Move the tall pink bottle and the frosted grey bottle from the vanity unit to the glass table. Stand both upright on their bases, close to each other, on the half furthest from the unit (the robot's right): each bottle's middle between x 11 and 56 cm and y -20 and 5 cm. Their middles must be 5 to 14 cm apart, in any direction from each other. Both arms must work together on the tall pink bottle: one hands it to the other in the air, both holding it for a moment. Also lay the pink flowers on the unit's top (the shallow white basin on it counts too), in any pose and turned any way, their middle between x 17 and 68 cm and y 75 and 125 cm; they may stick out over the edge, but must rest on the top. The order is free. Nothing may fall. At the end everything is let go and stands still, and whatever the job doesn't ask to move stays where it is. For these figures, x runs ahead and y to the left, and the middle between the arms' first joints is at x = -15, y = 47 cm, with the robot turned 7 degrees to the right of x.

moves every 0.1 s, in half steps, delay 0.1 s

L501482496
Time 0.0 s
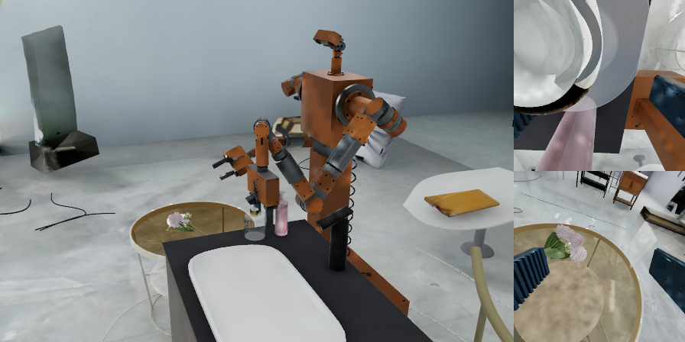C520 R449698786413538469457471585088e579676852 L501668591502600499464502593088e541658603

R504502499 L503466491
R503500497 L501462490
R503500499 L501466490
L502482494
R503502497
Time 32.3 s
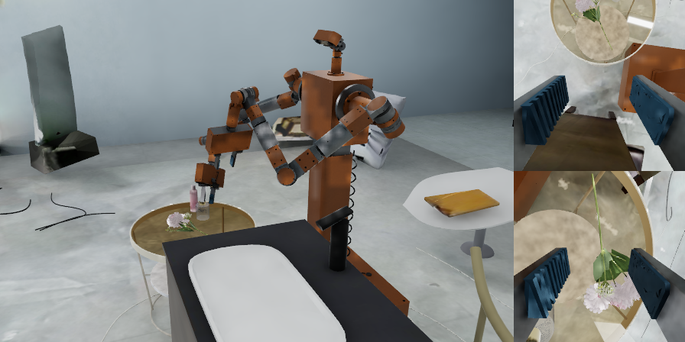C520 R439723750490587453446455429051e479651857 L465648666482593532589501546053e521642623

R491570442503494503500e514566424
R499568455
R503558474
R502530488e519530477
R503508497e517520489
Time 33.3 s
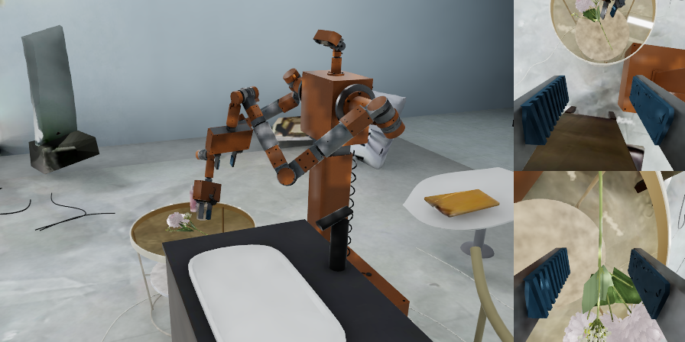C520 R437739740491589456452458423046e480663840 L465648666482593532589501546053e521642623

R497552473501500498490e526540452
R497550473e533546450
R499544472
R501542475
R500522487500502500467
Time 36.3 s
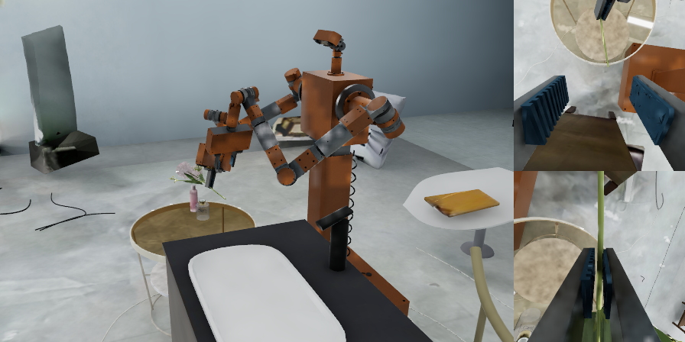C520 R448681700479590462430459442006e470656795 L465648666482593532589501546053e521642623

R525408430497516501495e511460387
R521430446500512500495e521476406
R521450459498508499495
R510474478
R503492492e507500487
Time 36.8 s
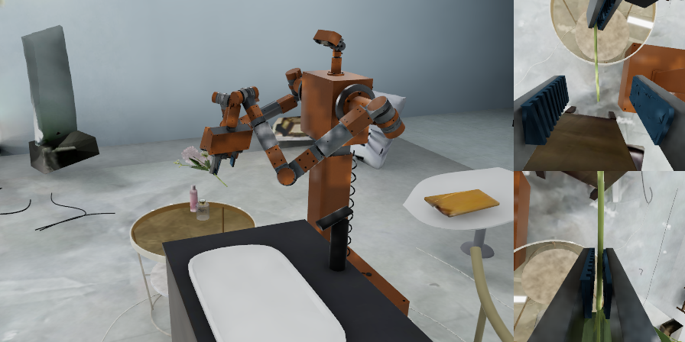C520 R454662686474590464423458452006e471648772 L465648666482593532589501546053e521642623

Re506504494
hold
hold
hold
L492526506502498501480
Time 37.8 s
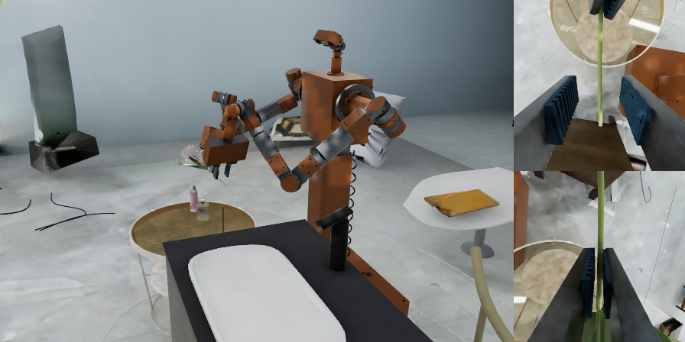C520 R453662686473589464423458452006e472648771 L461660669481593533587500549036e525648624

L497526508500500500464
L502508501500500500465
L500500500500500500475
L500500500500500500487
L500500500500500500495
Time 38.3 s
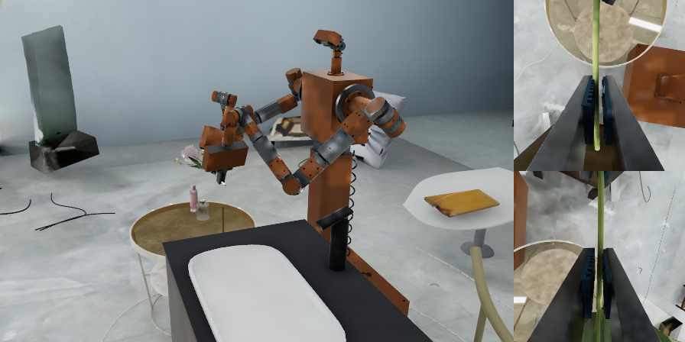C520 R453662686473589464423458453006e472648771 L461665670482593533587500549005e527651624

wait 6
R500500500500500500531
R500500500500500500531
R500500500500500500522
R500500500500500500510
hold
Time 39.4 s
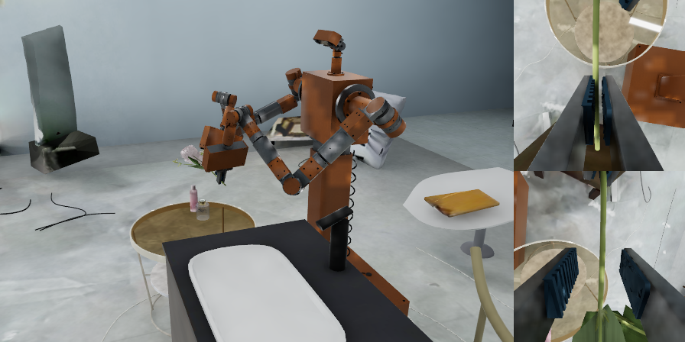C520 R453662686473589464423458452036e472648771 L461665670482593533587500549005e527651624

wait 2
R506480508
R511460517
R511446536e505494487 L509490476500496500496
R512440555e505498491 L518480451500494500496
R503460575498500499540 L525470424500490500496
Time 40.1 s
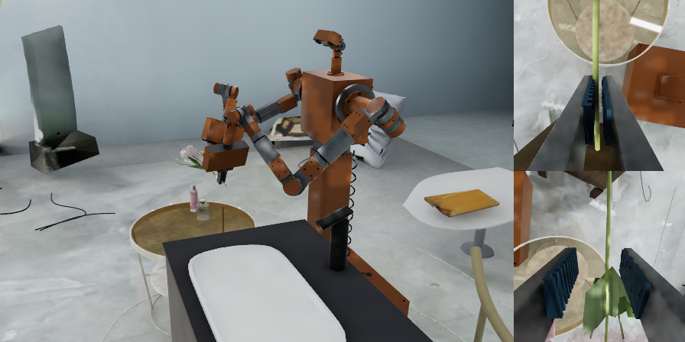C520 R455653693473590465423458452036e471646770 L462664667481593532586500551005e527651622

R488482593500500500540 L532464405500488500496
R482490591500502500540 L536464394500488500496
R483496583500502500529e501524539 L538466388499488502496e525490420
R488498564500500500517e508524524 L536474394499478502496e531496424
R494498547 L535480398499468502496
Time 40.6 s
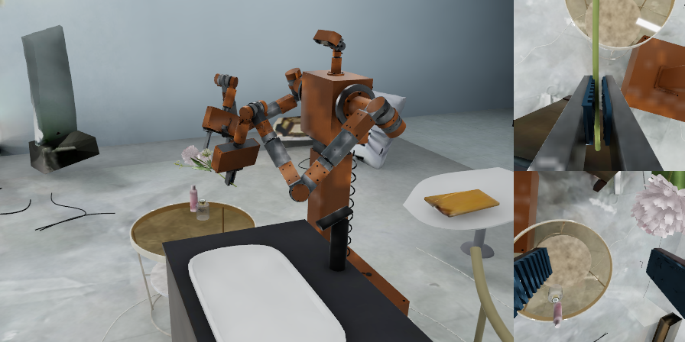C520 R453648715474590465423459451085e469649779 L472655640477593530580500561005e532651607

R496500524 L531484413501458503496
R498500506 L528492423502448501496
Re511508487 L528494423501446503496
Re514510484 L529496419501446503496
L532498416502448501496e534510465
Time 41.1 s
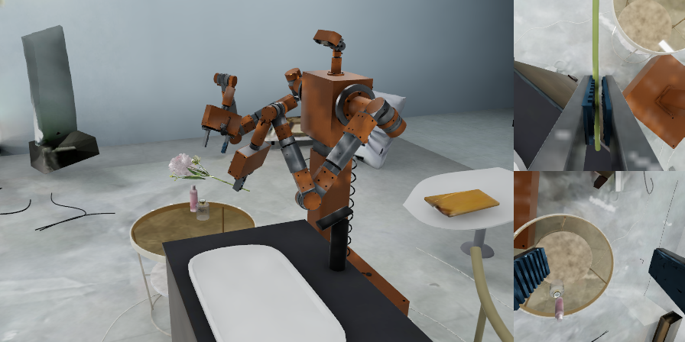C520 R452648720473590465423458452088e470651781 L480652617465592518546500589005e540654598

L534498412499448502496e535506462
L532500418499446502496
L529506430501446503496
Re514508486 L528516434501460503496
Re514510484 L528524434500476500496
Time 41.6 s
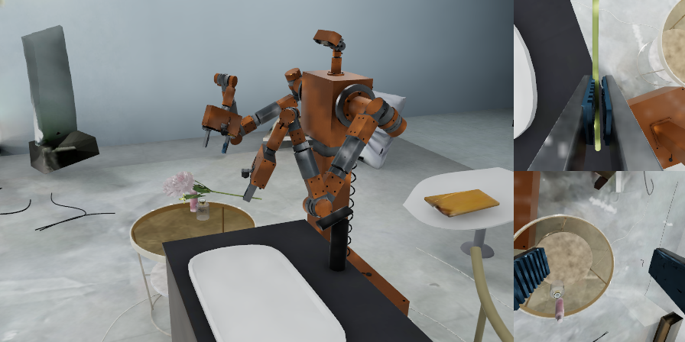C520 R452648720474590465423458452088e471652780 L488652595459591499497500600005e548658592

L527544435501488498496
L528564440
L527568454e583534475
L520562467e573530481
Re514508486 L514550478
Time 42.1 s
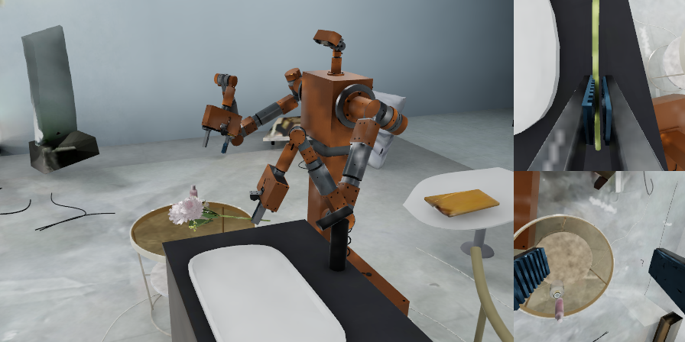C520 R452648720474590465423458452088e472653779 L494665580458591496488499599005e564665586

Re514508484 L510538491
L503534497
L503534499
L503520499
L502506501
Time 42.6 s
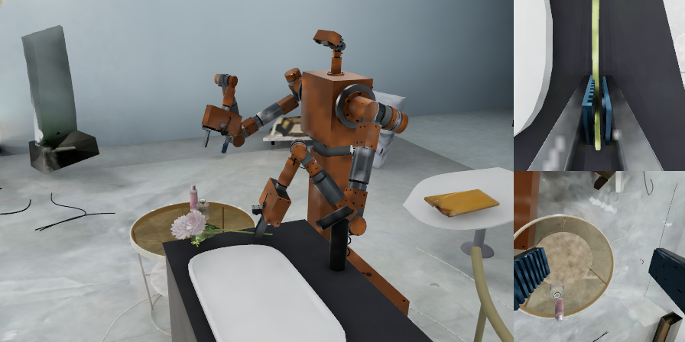C520 R452648719474590465423458451088e474653777 L496675578459591496488499599005e573670587

hold
hold
hold
L500500500500500500528
L500500500500500500528
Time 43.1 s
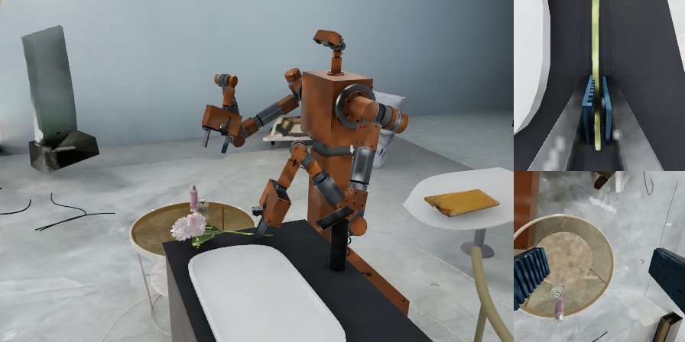C520 R452648720474590465423458451088e474653777 L496676578459591496488499599008e573670587

L500500500500500500520
L500500500500500500508
hold
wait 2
L508478501
L518458502
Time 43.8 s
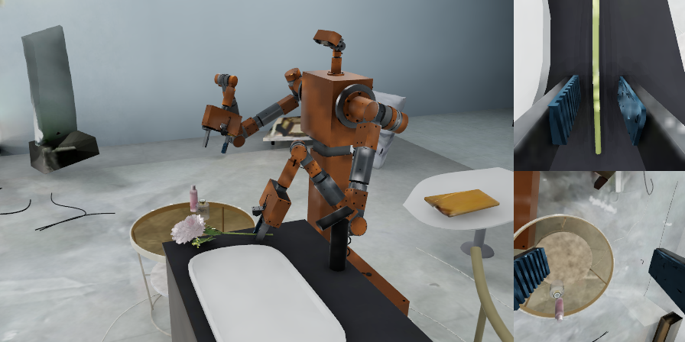C520 R452648720474590465423458451088e474653777 L496675578459591496488499599032e573670586

L513442505499500502540
L506436508499500502540
L492428516499500502540
L482424521499500502534
L483438517499500502521
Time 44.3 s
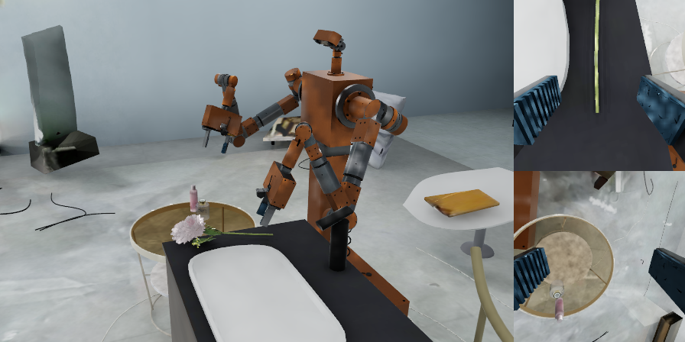C520 R452648720474590465423458451088e474653777 L499659580460591495487500599072e563662583

L486452514499500502509
L493474508
L497492501e496490492
L500498500e503496492
hold
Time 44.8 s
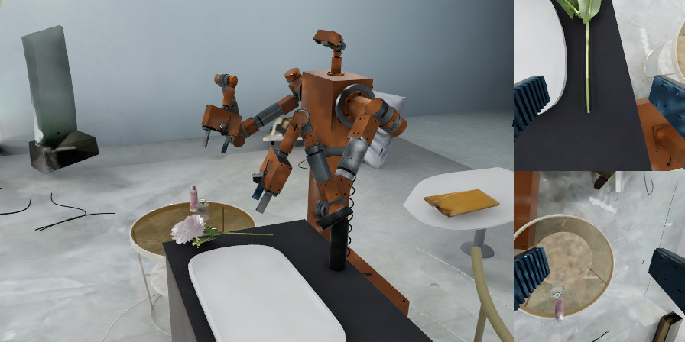C520 R452648720474590465423458451088e474653777 L496650583458591495488500599087e555656583

hold
hold
hold
hold
hold
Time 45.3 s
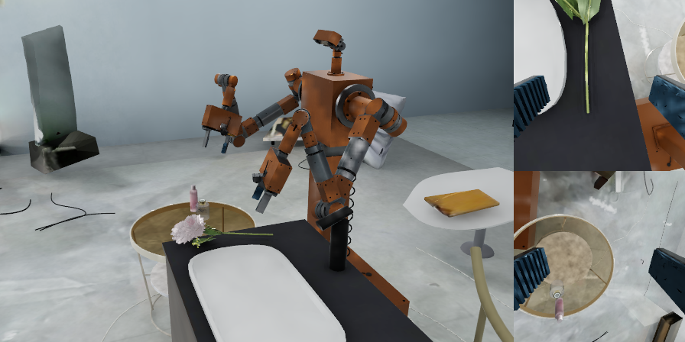C520 R452648720474590465423458451088e474653777 L496650583458591495488500599087e555656583

hold
hold
hold
hold
hold
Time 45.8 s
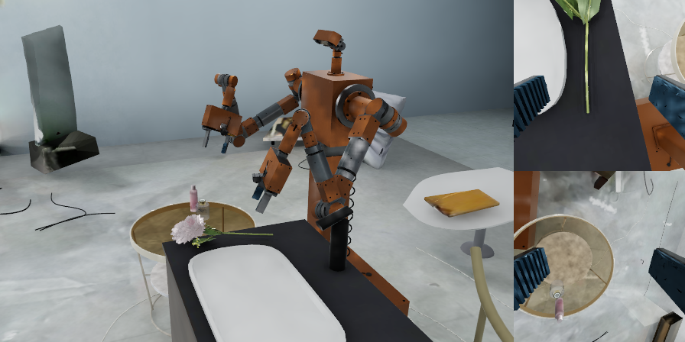C520 R452648720474590465423458451088e474653776 L496650583458591495488500599087e555656583

hold
hold
hold
hold
hold
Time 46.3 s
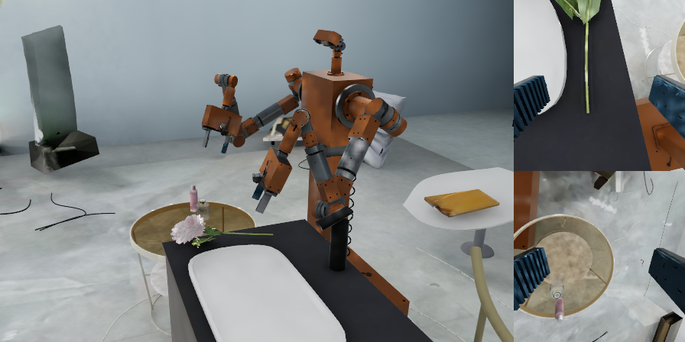C520 R452648720474590465423458451088e474653776 L496650583458591495488500599087e555656583

done
